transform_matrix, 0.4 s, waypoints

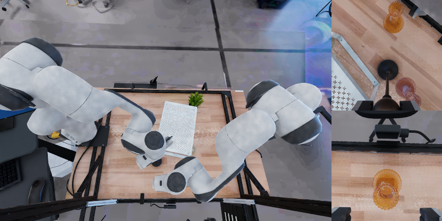R -307 -11 137, 1 -2 -100, -3 100 -2, 67. L -175 76 218, 0 -1 -100, -64 76 -1, 25. Camera -324 60 1050, 44 -4 -90, 0 -100 4
right matrix: -0.999 -0.033 0.007 -0.307 -0.033 0.999 -0.019 -0.011 -0.007 -0.019 -1.000 0.137; gripper: 0.067
left matrix: -0.764 -0.645 0.000 -0.175 -0.645 0.764 -0.007 0.076 0.004 -0.005 -1.000 0.218; gripper: 0.025

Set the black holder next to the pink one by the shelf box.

right matrix: -0.999 -0.041 -0.004 -0.309 -0.041 0.999 -0.007 -0.009 0.004 -0.006 -1.000 0.136; gripper: 0.068
left matrix: -0.764 -0.645 0.000 -0.175 -0.645 0.764 -0.007 0.075 0.004 -0.005 -1.000 0.218; gripper: 0.015
